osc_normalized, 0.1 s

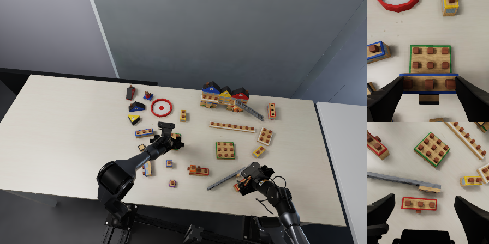R 192 -236 132, 54 23 -81, 61 -77 19, 97. L 345 141 81, 49 -1 -87, -2 -100 0, 77. Camera -120 43 1056, 51 3 -86, 10 -99 3

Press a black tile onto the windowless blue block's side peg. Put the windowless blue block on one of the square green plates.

[-0.007, -0.017, -0.032, -0.014, 0.091, -0.016, -0.99, 0.000, 0.000, 0.000, 0.000, 0.000, 0.000, -0.36]
